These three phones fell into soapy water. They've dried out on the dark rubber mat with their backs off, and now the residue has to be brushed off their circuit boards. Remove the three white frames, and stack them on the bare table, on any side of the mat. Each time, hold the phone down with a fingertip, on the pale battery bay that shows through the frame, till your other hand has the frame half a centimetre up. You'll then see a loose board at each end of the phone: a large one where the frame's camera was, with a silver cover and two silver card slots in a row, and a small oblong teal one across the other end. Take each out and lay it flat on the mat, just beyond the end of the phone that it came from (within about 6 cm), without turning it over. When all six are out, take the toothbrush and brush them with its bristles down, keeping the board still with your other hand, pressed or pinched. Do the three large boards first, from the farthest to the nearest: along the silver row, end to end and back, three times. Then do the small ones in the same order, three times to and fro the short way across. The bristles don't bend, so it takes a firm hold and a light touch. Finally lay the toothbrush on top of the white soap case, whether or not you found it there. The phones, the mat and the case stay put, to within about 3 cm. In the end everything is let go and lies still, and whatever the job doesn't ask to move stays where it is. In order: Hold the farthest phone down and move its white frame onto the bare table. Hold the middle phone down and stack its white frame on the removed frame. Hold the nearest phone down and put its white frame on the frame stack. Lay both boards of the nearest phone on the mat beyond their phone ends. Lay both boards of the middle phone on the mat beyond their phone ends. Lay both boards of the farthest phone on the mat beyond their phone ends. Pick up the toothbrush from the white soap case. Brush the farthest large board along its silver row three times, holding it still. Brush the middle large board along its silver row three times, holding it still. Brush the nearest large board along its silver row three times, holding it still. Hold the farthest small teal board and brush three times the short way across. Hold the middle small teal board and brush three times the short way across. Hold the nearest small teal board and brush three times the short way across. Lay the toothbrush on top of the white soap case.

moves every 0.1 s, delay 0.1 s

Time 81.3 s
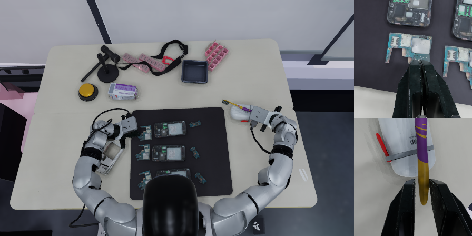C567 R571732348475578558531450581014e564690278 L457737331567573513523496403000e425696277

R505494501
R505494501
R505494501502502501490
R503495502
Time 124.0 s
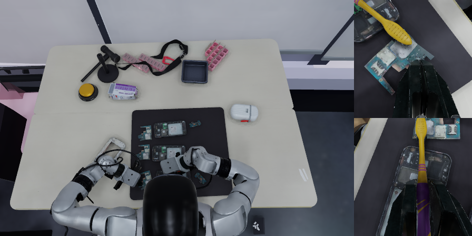C567 R479741287437572470461505592011e549709281 L461744281561572467453499412000e414693258

R494499525512510503490 L499507498498498502500
R494498528514511503490 L499506498498498502500
R497498520509508502490 L499507498498498502500
R499498510505504501490 L499507498498498502500
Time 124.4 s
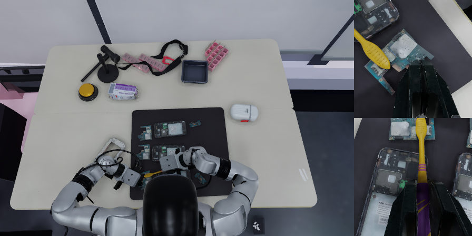C567 R477742294432572484470493595011e548710281 L461744281561572467453499412000e414693258

R500497504 L499507498498498502500
R500497502 L499507498498498502500
R500490502 L499506498498498502500
R500483502 L499506498498498502500
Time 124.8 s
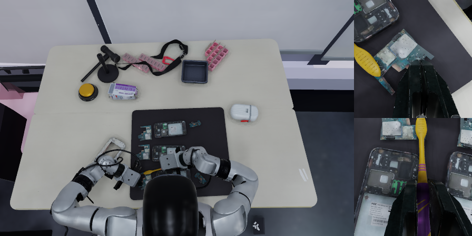C567 R477741295432572488472490596011e548710281 L461744281561572467453499412000e413693258

R500480501 L498499499498498502500
R500481500 L497491499498498502500
R510485507499503500490 L505481509498494501500
R519489515499506500490 L515473520500491499500
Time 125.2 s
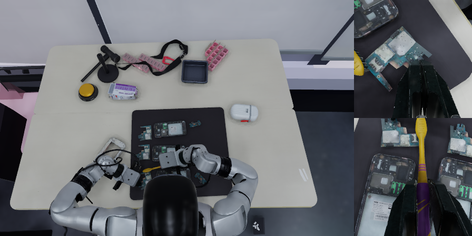C567 R477736296432572489473489596011e549708282 L460743281560573467455496411000e413692258

R540490532500512501490 L536478541501480499500
R554490544500516502490 L548487555500472500500
R566492555500520501490 L558495565499466500500
R565493558501520502490 L556499568498464501500
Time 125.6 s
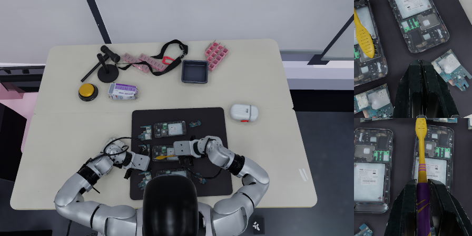C567 R492734309432573499488491599011e556704279 L473735297567572483477498403000e417694266

R568496559501521502490 L553502569497462502500
R570498559501521502490 L551502571498462503500
R567500555501520501490 L550502572498462503500
R563501551501519501490 L550500573499462503500
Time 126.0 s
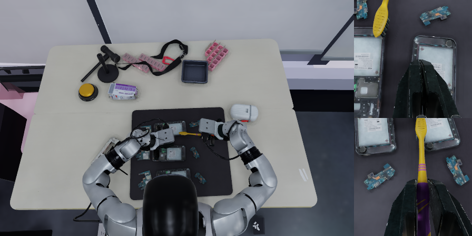C567 R514734330432572514512492599011e560700279 L494735322569572510518496402000e433701281

R543505533500513501490 L541501562500468502500
R526507518500507500490 L533503550500474502500
R512505507 L514506533501483502500
R505500504 L505506518502492501500
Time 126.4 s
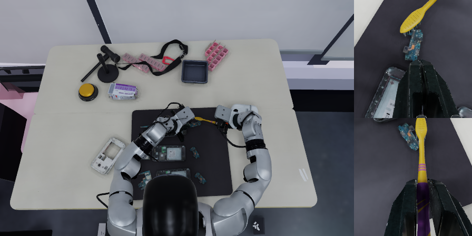C567 R527737342435572523526493596011e556698283 L507737341561573531551494414000e454701290

R502498502 L500501509503498501500
R501497502 L506497503503501500500
R501497502 L506496501503502500500
R501497502 L507494501503502500500
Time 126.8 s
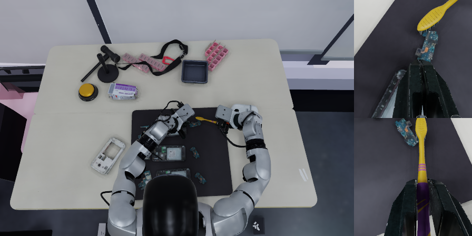C567 R528737342435573523526492596011e556698284 L506739345558574534556494418000e457700291

R501497502 L506494501503502500500
R501497502 L506494501503502500500
R501497502 L506494501503502500500
R501497502 L506495501503502500500
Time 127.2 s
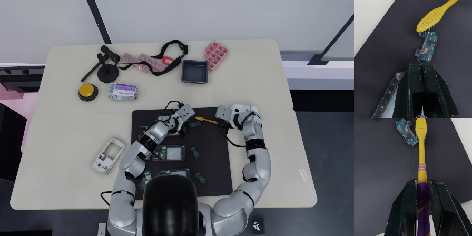C567 R528738342435573523526492596011e556698284 L506739344558574534556494417000e457700291

R500496502 L505495501503502500500
R500496502 L505494501503502501500
R500496502 L506494501502502501500
R501497502 L505495501
R501497502 L505494502
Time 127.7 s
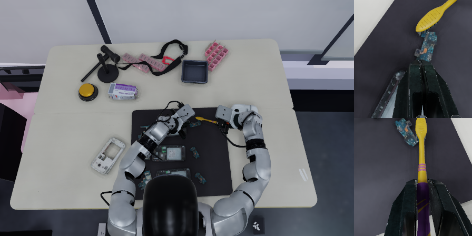C567 R528737342435573523526492596011e556698284 L506740344558574534556494417000e457700291

R501497502 L506493501503502500500
R501496502 L507493501503502500500
R501496502 L507493501503502500500
R501496502 L506494501503502500500
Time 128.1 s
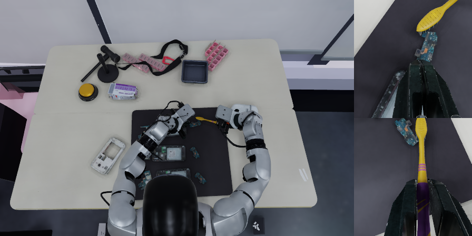C567 R528738342435573523526492596011e556698284 L506739344558574534556494417000e457700291

R500496502 L506494501503502500500
R501496502 L506494501503502500500
R501496502 L505495501
R501497502 L505495501
R501497502 L504496501
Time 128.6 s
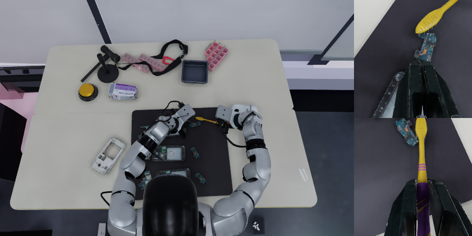C567 R528738342435573523526492596011e556698284 L507739344559573534555495417000e457700291

R501497502 L503496501
R500496502 L504496501
R500496502 L503496501
R500497502 L503497501
R501497502 L503497501
R501497501 L503497501
R500498501 L503497501
R500498501 L503497501
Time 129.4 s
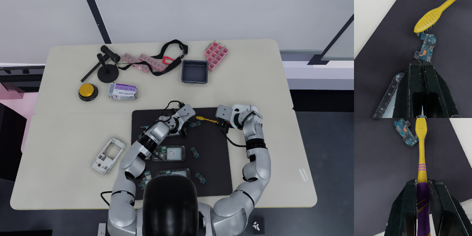C567 R528737342436573524526492596011e556698284 L507739344559573535555495417000e457700291

L503497501
L503497501
L502497500
L502498500
